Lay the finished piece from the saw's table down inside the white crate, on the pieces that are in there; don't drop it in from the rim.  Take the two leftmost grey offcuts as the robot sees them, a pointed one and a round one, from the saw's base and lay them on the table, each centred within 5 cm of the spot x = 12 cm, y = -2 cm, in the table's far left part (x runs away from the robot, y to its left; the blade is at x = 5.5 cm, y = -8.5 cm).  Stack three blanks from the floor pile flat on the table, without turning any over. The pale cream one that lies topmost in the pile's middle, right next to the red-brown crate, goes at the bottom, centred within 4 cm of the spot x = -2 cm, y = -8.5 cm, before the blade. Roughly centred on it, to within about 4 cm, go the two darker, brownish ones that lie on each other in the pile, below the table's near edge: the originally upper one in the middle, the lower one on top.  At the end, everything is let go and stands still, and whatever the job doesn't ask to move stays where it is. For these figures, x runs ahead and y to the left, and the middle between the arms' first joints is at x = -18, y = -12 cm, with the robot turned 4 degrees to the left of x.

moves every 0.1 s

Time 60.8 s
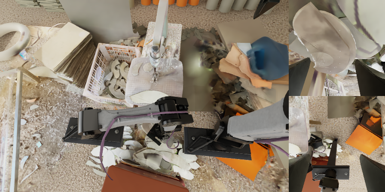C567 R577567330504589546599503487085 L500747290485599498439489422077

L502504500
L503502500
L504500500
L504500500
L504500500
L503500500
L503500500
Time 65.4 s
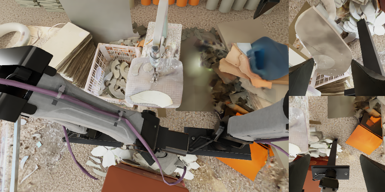C567 R577567330504589546599503487085 L496643269509600500428506431064

L523446532503482500500
L520456545504477503500
L511476557505474507500
L503493562505474510500
L497505560504477511500
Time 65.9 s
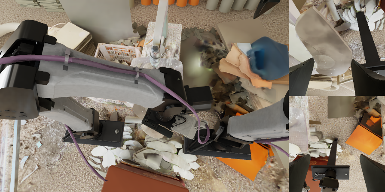C567 R577567330504589546599503487085 L501632287497600502455501411064

L497509555504480510500
L499508543503486508500
L499506535503489506500
L500508526503495504500
L501511523504498502500
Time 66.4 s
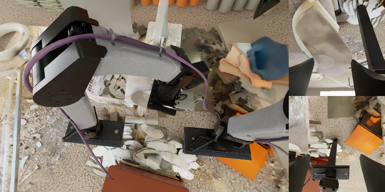C567 R577567330504589546599503487085 L500637301487599500473497404064

L501511517504500501500
L501509515504500501500
L499505511503501501500
L497502508503500502500
L497500507503500501500
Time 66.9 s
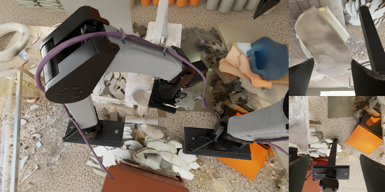C567 R577567330504589546599503487085 L501640304487599501473497404064

L497500507503500501500
L497500507503500501500
L497500506503500501500
L497500505
L498500503
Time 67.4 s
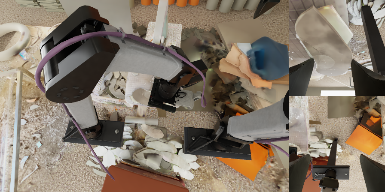C567 R577567330504589546599503487085 L501640305487599503473499404064

L498500502
hold
hold
hold
hold
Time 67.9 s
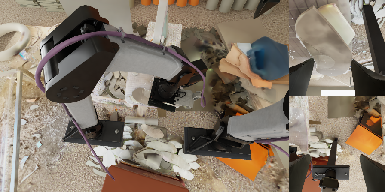C567 R577567330504589546599503487085 L501640306486599504473500404064

L499500499500500501514
L499500499500500500513
L499500499500500500509
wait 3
L500496499
L500492499
L500485494
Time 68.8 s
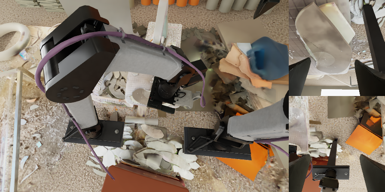C567 R577567330504589546599503487085 L500640305485599504473499404076

L501478488
L500477476502503495500
L501479464505506491500
L492488446506510490500
L486497434507512489500
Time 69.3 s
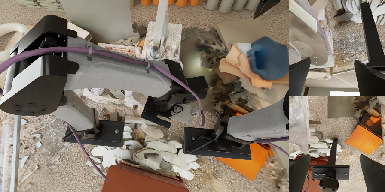C567 R577567330504589546599503487085 L497634294490599508463503407076

L484514433506512489505
L484527437504510489505
L484544448503506492500
L485553456502504493500
L487563472502501497500
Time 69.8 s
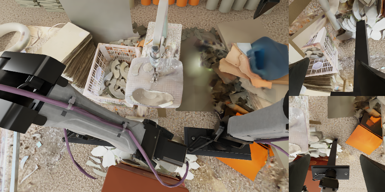C567 R577567330504589546599503487085 L493652266511599511443515419081

L486570485501499501500
L486573501501497503505
L486573509500497504505
L486572515498497505500
L486572520497497506500
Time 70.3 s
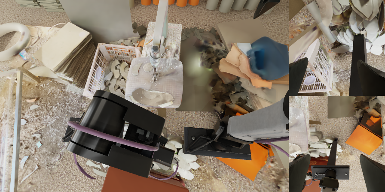C567 R577567330504589546599503487085 L492681266513599511445516418085

L487572521496498506500
L490572520494499506500
L502572518492499503500
L508573518491499502500
L512572520491500504500
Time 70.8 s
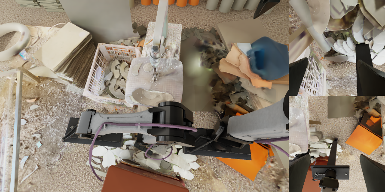C567 R577567330504589546599503487085 L488712277506600507452510413085

L516571522490500505500
L529558520490500507500
L536547518490501509500
L542531511491502508500
L542521506493502506500
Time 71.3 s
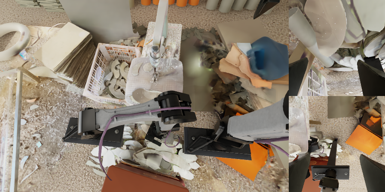C567 R577567330504589546599503487085 L499735288489599499456494410085

L526512500495501503500
L512508497496501500500
L500505495497500501500
L496505494497500502500
L498505495497500501500
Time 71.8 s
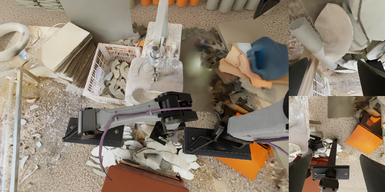C567 R577567330504589546599503487085 L503737288488599498455492411085

L500504495497500500500
L501503496
L502502497
L501501498
hold
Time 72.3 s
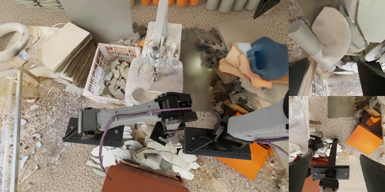C567 R577567330504589546599503487085 L503738287488599495456490411085

hold
hold
hold
L499508499
L499515498499499499500
L499518498
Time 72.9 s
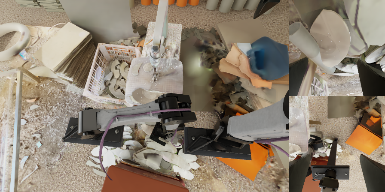C567 R577567330504589546599503487085 L502741287488599494456489411085

L499516498
L503511499500499498500
L506508500500499497500
L506508500500499497500
L506509500
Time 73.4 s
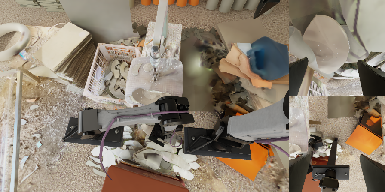C567 R577567330504589546599503487085 L501746286488599493456489411085

L505509500
L505509501
L505506501
L505503501
L505501501
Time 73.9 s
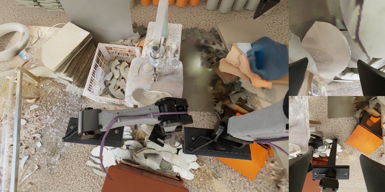C567 R577567330504589546599503487085 L501748286488599493456489411085

L505500501
L504500500
L504500500
L503500500
L503500501
L502500500
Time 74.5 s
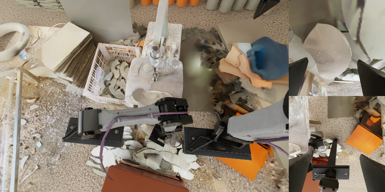C567 R577567330504589546599503487085 L502748286489599493456489411085

hold
hold
L501500500500499500494
L501500500500499500494
L501500500500500500488
L501500500500500500488
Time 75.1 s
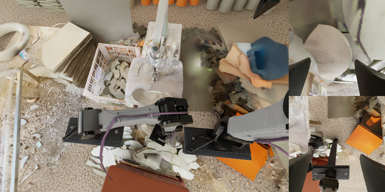C567 R577567330504589546599503487085 L502748286489599493456489411073

L500500500500500500488
L500500500500500500488
L500500500500500500488
L500500500500500500488
L500500500500500500494
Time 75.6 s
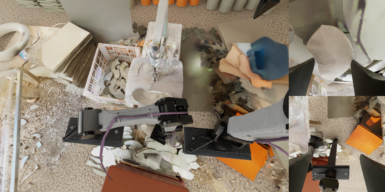C567 R577567330504589546599503487085 L502748286489599494456489411062

L500500500500500500494
L500497500500500500494
L500495500500500500504
L500489500
L499484500
L503477501
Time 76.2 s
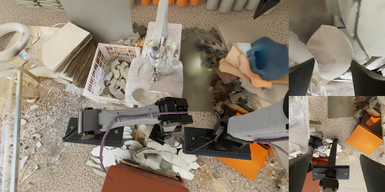C567 R577567330504589546599503487085 L499747286487599493456488411062

L509473502
L505472500501501492500
L495473498502502487500
L480463490502505487500
L465454482503507491500
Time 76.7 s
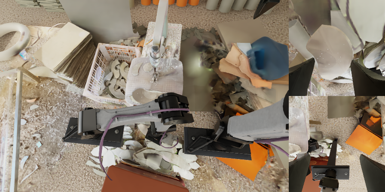C567 R577567330504589546599503487085 L496738284502600495454497411062

L472444478504509494500
L486439478505509494500
L502436483506507494500
L507434486506505494500
L507434489506504495500
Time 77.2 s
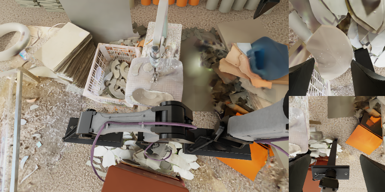C567 R577567330504589546599503487085 L490714274509600496442502419062

L504434490506504496500
L504434491506504497500
L506434491506505496500
L510435493505504494500
L511435494505504493500
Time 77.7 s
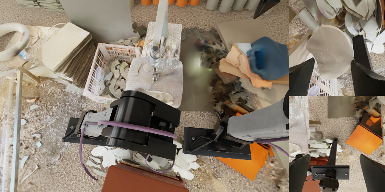C567 R577567330504589546599503487085 L490689268509600499436505424062

L510436496505504493500
L512436496504504492500
L513437500504502492500
L515437502504501492500
L526437505503499492500
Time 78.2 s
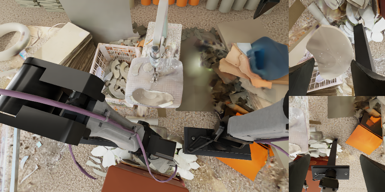C567 R577567330504589546599503487085 L490661266510599501432508427062

L534436507503497492500
L535437515503494495500
L532439523503491498500
L524446536503487500500
L518453546502485501500
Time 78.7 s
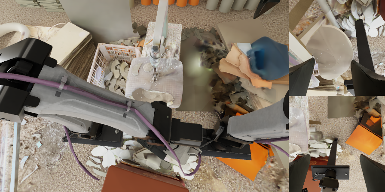C567 R577567330504589546599503487085 L500638274506600504444506417062

L510468556501484504500
L506481561500485505500
L504496558500487506500
L504503552499490507500
L506504540499493505500
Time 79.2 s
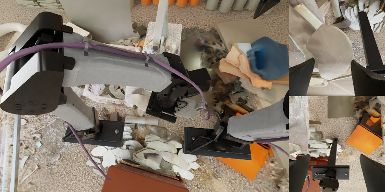C567 R577567330504589546599503487085 L502633297496600503468502405062

L507504532499495504500
L506507523
L505511519
L503511513500503500500
L503510511501503499500
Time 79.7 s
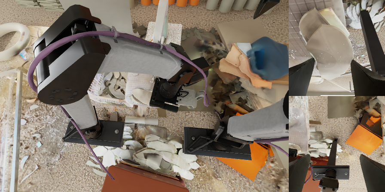C567 R577567330504589546599503487085 L503638304492600502473499404062

L502505507501503499500
L499503505
L497501503
L497501503
L497501503
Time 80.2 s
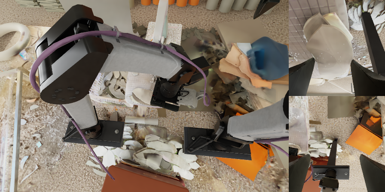C567 R577567330504589546599503487085 L504639305493600502472500404062

L497501503
L497501502
L497501502
L497501501
L497501500
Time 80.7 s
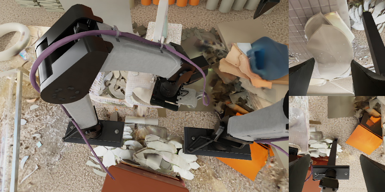C567 R577567330504589546599503487085 L504639306493600502470500404062

L498501500
hold
hold
hold
L499500500500500501514
L500500500500500501513
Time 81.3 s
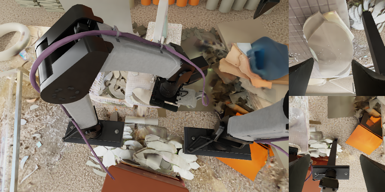C567 R577567330504589546599503487085 L504639305493600502470500405065

L500500500500500500509
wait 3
L500496500
L500492500
L500485494
L501479489
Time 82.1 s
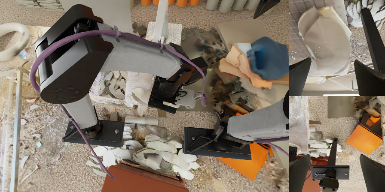C567 R577567330504589546599503487085 L502638304489599501470497405075

L494473488503495495500
L488468486505489491500
L468463487505481490500
L452463487505475490500
L445464492505470489500
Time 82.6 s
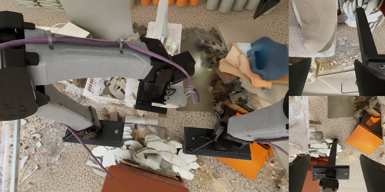C567 R577567330504589546599503487085 L489626299498600504486504401075

L444464498505467488500
L444466506504464488500
L445467512504463489500
L449472520503462490500
L453475526502463491500
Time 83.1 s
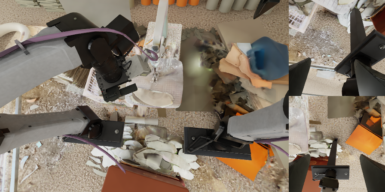C567 R577567330504589546599503487085 L465614304505599511535508407075

L458477534501465491500
L462475540502467491500
L466479539501471492500
L469483536501474492500
L476485530502480493500
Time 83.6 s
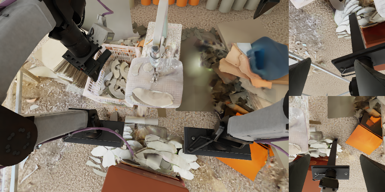C567 R577567330504589546599503487085 L445608319504599511581503442075

L482487525503484493500
L493488517504492495500
L501490511504497496500
L505490509505500496500
L505491508505500497500
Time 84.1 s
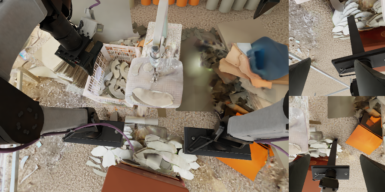C567 R577567330504589546599503487085 L441607323505599510587501450075

L504491508504500497500
L504491508504500497500
L503493506504500497500
L502496502
L501498501
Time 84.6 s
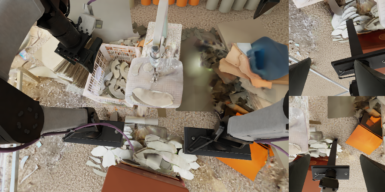C567 R577567330504589546599503487085 L442605325508599513587500451075

L501498501
L500498501
L500498501
hold
hold
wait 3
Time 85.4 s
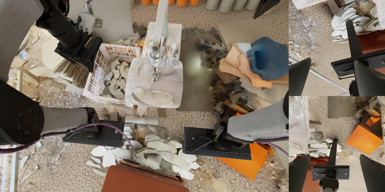C567 R577567330504589546599503487085 L442605325508599514587500451075

hold
hold
hold
hold
hold
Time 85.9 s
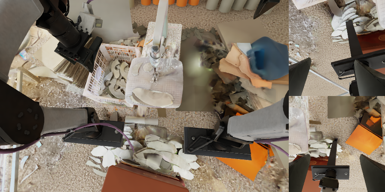C567 R577567330504589546599503487085 L442605325508599514587500451075

hold
hold
hold
hold
hold
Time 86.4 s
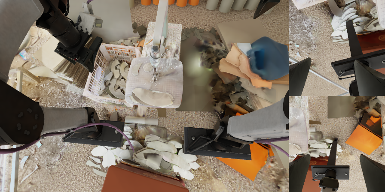C567 R577567330504589546599503487085 L442605325508599514587500451075

done
